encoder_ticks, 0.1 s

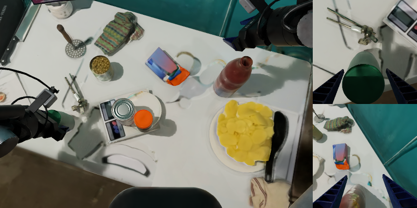R joints -78 -69 43 -72 -99 74 -113, 556 -241 259, 44 44 -78, 71 -71 0, 76. L joints -38 106 -51 -125 88 44 85, 320 325 86, 28 -19 -94, -56 -83 0, 92. Camera 183 -14 910, 23 0 -97, 0 -100 0
1164,1262,2538,1226,922,2886,762,76,1612,3254,1463,621,3045,2543,3011,92

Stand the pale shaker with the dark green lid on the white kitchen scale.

1164,1262,2538,1226,922,2886,762,78,1611,3253,1464,623,3044,2545,3006,52
